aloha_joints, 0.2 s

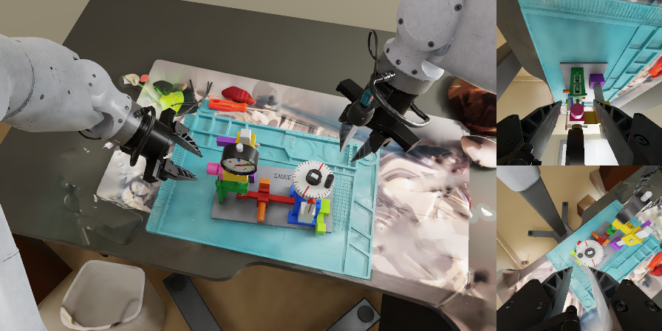R joints 36 -75 -57 -74 64 -24 71, 427 -72 243, -25 25 -94, 69 72 1, 23. L joints -36 -67 96 -89 85 37 44, 416 188 144, 2 -64 -77, 100 3 0, 49. Camera 83 40 790, 47 7 -88, 16 -99 0
[-0.621, -1.161, 1.676, -1.552, 1.489, 0.642, 0.773, 0.60, 0.622, -1.310, -0.992, -1.293, 1.114, -0.417, 1.237, 0.28]

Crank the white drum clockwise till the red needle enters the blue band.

[-0.623, -1.158, 1.681, -1.553, 1.490, 0.644, 0.775, 0.61, 0.623, -1.313, -0.996, -1.293, 1.117, -0.419, 1.235, 0.29]
